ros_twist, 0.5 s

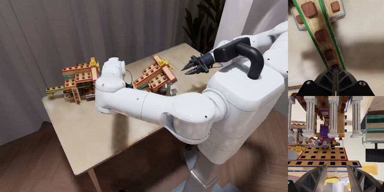R 380 -163 225, 22 94 -27, -98 22 -1, 32. L 501 193 77, 0 0 -100, -86 51 0, 0. Camera -238 542 957, 57 -40 -71, -58 -82 0

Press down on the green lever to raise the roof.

right_twist: {linear: {x: 0.000, y: 0.000, z: 0.000}, angular: {x: 0.00, y: 0.00, z: 0.00}}
right_gripper: {position: 0.033}
left_twist: {linear: {x: -0.001, y: -0.004, z: 0.026}, angular: {x: 0.00, y: 0.00, z: 0.00}}
left_gripper: {position: 0.000}
